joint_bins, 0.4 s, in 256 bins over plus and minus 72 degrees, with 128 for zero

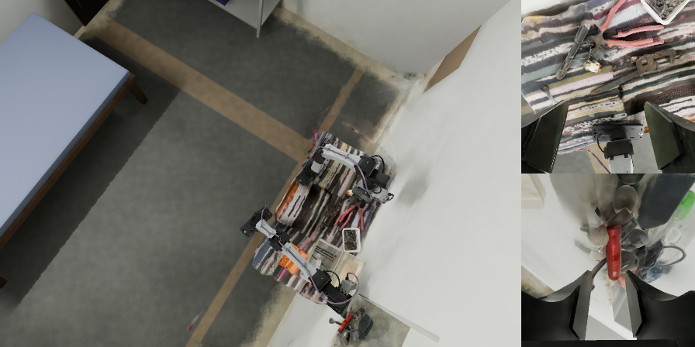R joints 2 125 132 -43 -3 -95, 608 -232 292, 81 8 -58, 57 11 82, 38. L joints 12 85 111 -87 6 10, 276 274 316, 49 -1 -87, 0 -100 1, 87. Camera 112 -297 1806, -17 16 -97, 68 73 0

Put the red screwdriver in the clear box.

127 134 133 130 126 126 113 128 128 128 128 128 128 255
